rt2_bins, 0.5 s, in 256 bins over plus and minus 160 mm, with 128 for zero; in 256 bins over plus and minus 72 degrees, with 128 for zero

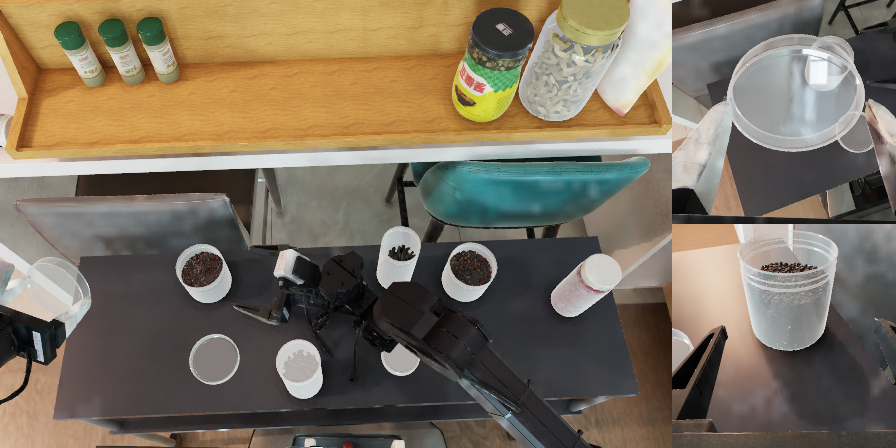R 338 172 -93, 21 97 -10, 98 -21 1, 98. L 227 367 137, 78 -24 -58, -29 -96 0, 79. Camera 6 15 776, 45 1 -89, 2 -100 -1

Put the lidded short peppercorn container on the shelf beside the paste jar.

0 137 172 111 129 128 128 5 128 128 128 128 128 128 159
